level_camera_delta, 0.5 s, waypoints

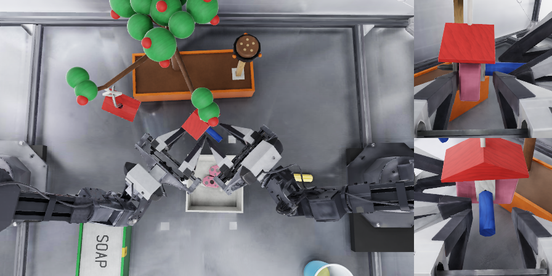R 36 714 106, -68 33 65, 69 -1 73, 36. L -11 713 108, 65 0 76, 76 -4 -65, 30. Camera 883, 2 99 14, 100 -2 0

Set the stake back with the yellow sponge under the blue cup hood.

R541538495528478489501 L445515478502503500502
